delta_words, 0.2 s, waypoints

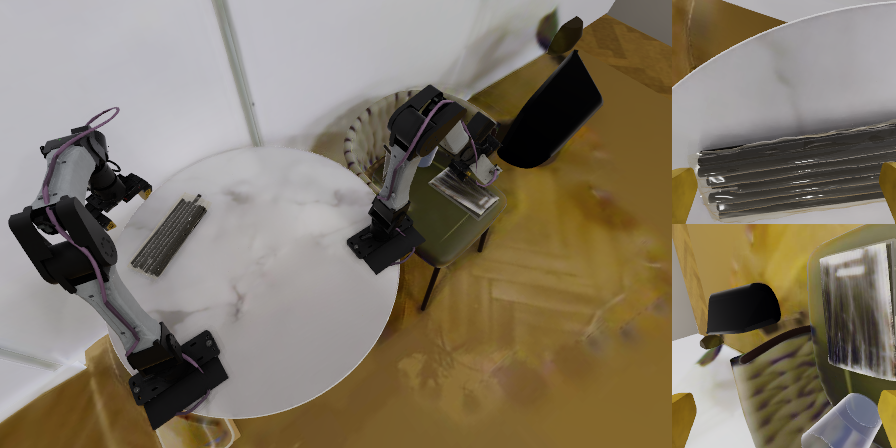R 448 831 720, 62 70 35, -61 71 -34, 94. L -541 757 490, -11 99 5, 52 2 85, 94. Camera 877, 0 86 51, 100 0 0

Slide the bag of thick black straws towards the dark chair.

R left 20 up 42 near 19 tipnear 5 tipleft 9 open 1 L right 6 down 41 away 13 tipnear 1 ccw 7 tipright 3
